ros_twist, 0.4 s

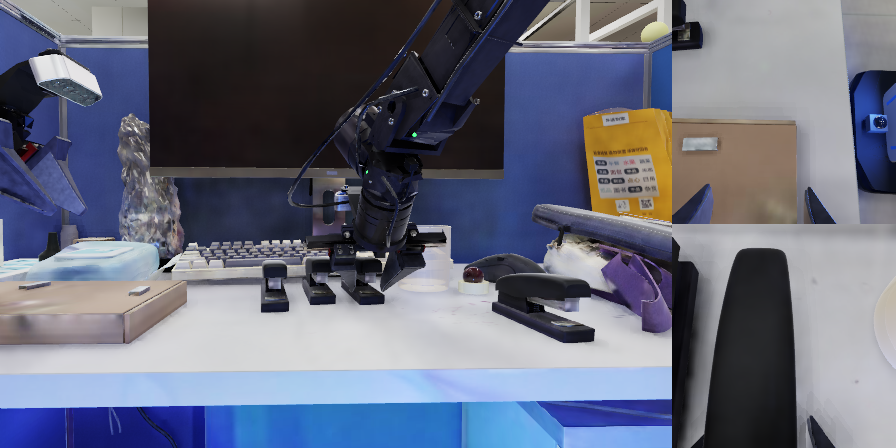R 532 -42 18, 63 11 -77, 18 -98 1, 40. L 360 243 118, 1 -70 -71, -100 -4 2, 46. Camera -32 -5 117, 100 1 -4, 1 -100 0

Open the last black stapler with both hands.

right_twist: {linear: {x: -0.058, y: -0.034, z: 0.143}, angular: {x: 0.00, y: 0.00, z: 0.00}}
right_gripper: {position: 0.041}
left_twist: {linear: {x: 0.000, y: 0.000, z: 0.000}, angular: {x: 0.00, y: 0.00, z: 0.00}}
left_gripper: {position: 0.046}
